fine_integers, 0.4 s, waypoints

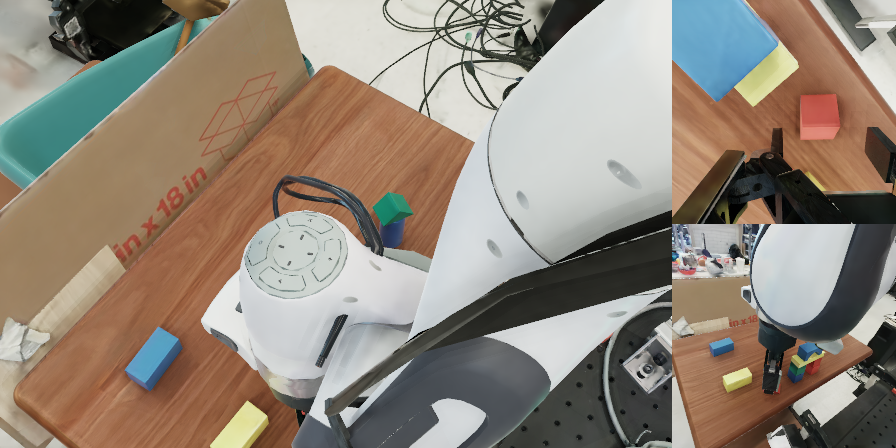R 467 151 35, 0 0 -100, -79 61 0, 63. Camera 291 331 836, 32 -40 -86, -78 -62 0
46723,15142,3484,13828,-28198,29,6339

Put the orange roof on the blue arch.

47047,15254,1849,13921,-28147,-10,6285
